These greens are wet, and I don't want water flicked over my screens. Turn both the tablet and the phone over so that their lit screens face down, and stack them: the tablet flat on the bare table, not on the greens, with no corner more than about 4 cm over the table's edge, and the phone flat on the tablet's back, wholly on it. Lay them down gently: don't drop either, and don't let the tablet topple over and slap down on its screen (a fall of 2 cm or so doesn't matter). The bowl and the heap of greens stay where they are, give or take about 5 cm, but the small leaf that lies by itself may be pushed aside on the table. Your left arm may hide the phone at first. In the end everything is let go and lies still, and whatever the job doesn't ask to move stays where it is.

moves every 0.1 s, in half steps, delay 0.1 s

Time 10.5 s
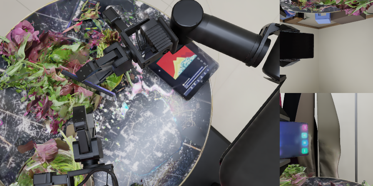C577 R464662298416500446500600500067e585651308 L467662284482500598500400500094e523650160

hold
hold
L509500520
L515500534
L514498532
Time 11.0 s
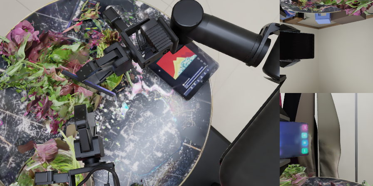C577 R464662298416500446500600500067e585651308 L469662287483500598500400500094e522650161

L508498527e475502501
L508500524e467500494
L513500524
L509500520
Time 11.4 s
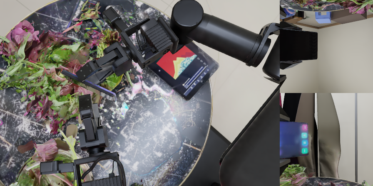C577 R464662298416500446500600500067e585651308 L471662292483500598499400500094e520651162

L503500511
L503500511e479500496
L503502514e474500495
L507500515
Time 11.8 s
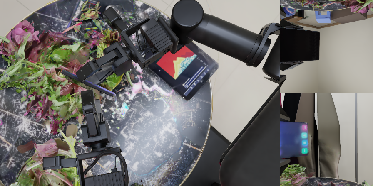C577 R464662298416500446500600500067e585651308 L472662294482501598500400500094e518651163

L505498513
L500500508
L499500504
hold
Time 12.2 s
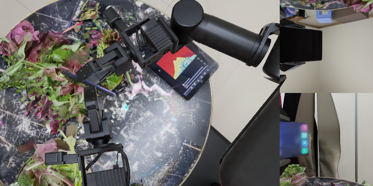C577 R464662298416500446500600500067e585651308 L472662295483500598499400500094e517651163

hold
L499500501500500500460
L499500501500500500460
L499500501501500501460
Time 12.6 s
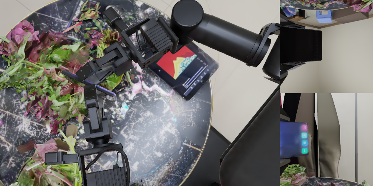C577 R464662298416499446499600500067e585651308 L472662295483501598499400501067e517651163

L499498501501500501460
L499498501500500500460
L500498500500500500460
hold
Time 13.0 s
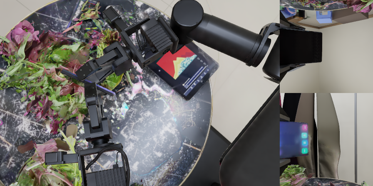C577 R464661298416499446499600500067e585651308 L472662295483501598500400500067e517652163

hold
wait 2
R500502500500498500540
R500502500500498500540
R499500501500500500536
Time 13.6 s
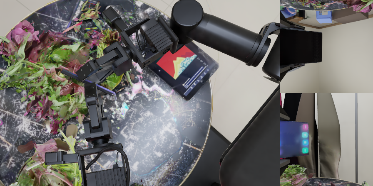C577 R464662298417499445500600500088e585651308 L472662295483500598500400500067e517652163

R499496504500502500518
hold
hold
hold
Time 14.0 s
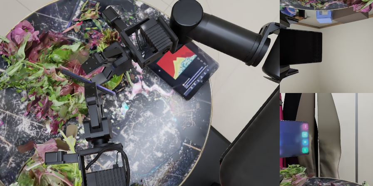C577 R464662298416499445499600500107e585651309 L472662295483500598500400500067e517652163

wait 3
R504500510
R509500520
R521502536503500497500
R528498549506500497500
R538500558513502493500
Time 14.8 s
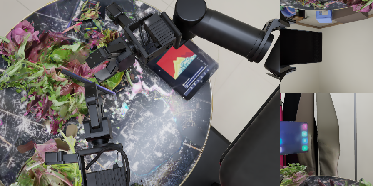C577 R468662304416501445501600501107e588650312 L472662295483500598500400500067e517652163

R544500558517502491500
R539500546515502493500
R541512541518504487500
R546520541525504482500
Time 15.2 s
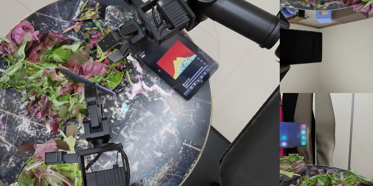C577 R476663314416514448509599512107e595647317 L472662295483500598500400500067e517652163

R548528543531504479500
R543532539533506479500
R540532530533506479500
R539534526532504478500
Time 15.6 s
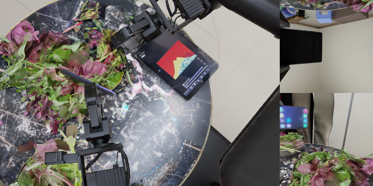C577 R485670323418538458524591533107e603644320 L472662295483500598500400500067e517652163

R536534526532504478500
R536534529532506478500
R536534526531506479500
R536534526531504479500
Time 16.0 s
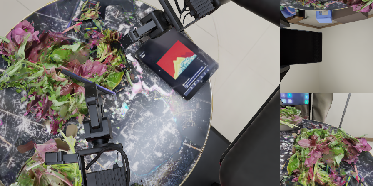C577 R492677329424558472540576551107e609642321 L472662295483500598500400500067e517652163

R536534526532504478500
R536534526533504479500
R536534523531504479500
R536536523531504479500
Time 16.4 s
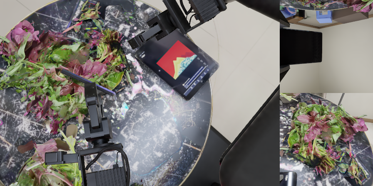C577 R499684335434574490552555565107e613641321 L472662295483500598500400500067e517652163

R536534523531504479500
R536534520531504479500
R536534523531504479500
R533532520528504479500
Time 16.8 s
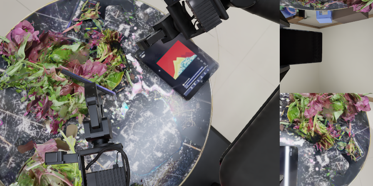C577 R507691341446583511561531573107e615641320 L472662295483500598500400500067e517652163

R520520511518502487500
R516516507515502490500
R517518511515502490500
R516518507512502490500
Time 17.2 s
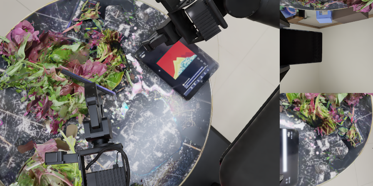C577 R511695345454586523565515574107e616641319 L472662295483500598500400500067e517652163

R513512507511502491500
R507508504508500494500
R506508503507500496500
R507508504507500496500
